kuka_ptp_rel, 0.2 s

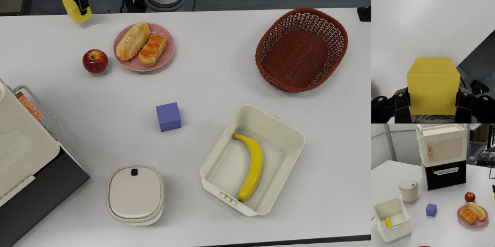R joints -23 -22 -21 -153 -10 133 10, 287 -270 75, 1 0 -100, -72 -69 -1, 58. Camera 1068 88 858, -42 1 -91, -2 100 2

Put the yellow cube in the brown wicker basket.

PTP_REL {A1 -0.05, A2 0.08, A3 0.06, A4 0.02, A5 0.06, A6 -0.07, A7 -0.03}
GRIP(17.2)
